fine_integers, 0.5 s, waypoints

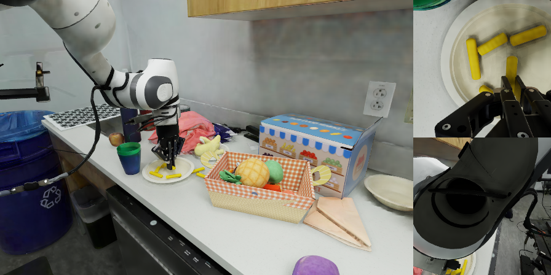R 590 267 33, -1 0 -100, 99 15 -1, 11. Camera 189 -360 432, 62 68 -38, 73 -68 -3
59005,26698,3278,-20477,-23739,26,1130

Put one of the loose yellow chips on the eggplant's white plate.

59783,26919,2005,-20877,-23507,75,2496
